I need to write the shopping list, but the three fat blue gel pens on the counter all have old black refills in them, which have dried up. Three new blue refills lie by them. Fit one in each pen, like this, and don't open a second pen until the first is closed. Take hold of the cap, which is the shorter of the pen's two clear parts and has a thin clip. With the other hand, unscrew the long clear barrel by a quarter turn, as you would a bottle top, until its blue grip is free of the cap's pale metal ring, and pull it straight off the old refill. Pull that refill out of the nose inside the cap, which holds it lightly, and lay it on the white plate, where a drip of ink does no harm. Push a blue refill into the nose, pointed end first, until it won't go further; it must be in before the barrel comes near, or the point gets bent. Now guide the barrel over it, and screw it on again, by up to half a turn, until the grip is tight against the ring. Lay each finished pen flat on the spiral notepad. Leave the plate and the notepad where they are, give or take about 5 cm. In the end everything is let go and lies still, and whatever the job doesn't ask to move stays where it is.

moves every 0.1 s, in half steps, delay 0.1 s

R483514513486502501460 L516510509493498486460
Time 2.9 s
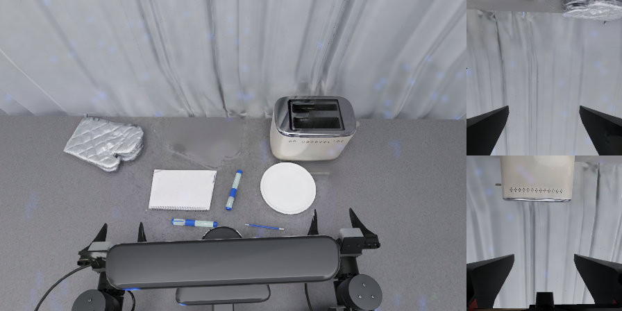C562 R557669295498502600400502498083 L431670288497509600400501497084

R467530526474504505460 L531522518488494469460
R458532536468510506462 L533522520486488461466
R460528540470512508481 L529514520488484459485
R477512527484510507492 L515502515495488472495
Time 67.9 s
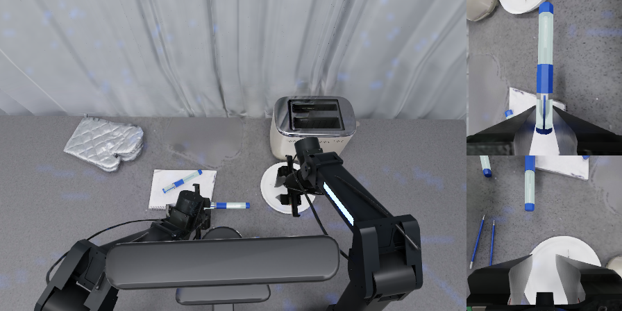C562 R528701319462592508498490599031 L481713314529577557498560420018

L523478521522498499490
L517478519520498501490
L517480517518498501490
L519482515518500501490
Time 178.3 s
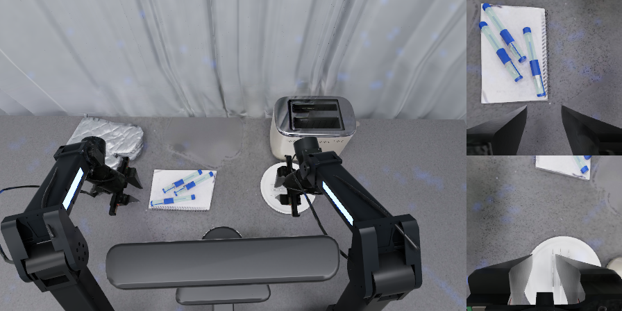C562 R528701318463593508497490599031 L426702318536593498493501400040

done
